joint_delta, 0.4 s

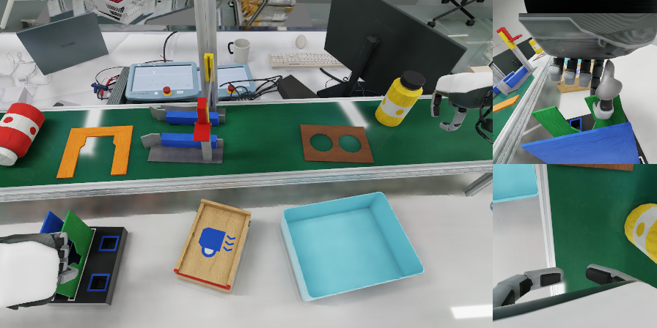R joints 73 -84 115 -64 -271 -280, 657 -521 319, 0 0 -100, 100 3 0, 23, tips -26 100 206, -24 141 209, -33 93 138, -54 91 136, -77 93 132. L joints -48 -77 -110 -189 230 -34, 355 390 162, 28 9 -95, 1 -100 -9, 3, tips 4 119 189, 7 138 192, 21 107 130, 41 110 127, 63 116 119. Camera 182 11 825, 56 -6 -83, -4 -100 5

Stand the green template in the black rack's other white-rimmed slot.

R500500500500500500505i500499500m500500500r500500500 L498490508507493496497t500500500i500500500m500500500l500500500
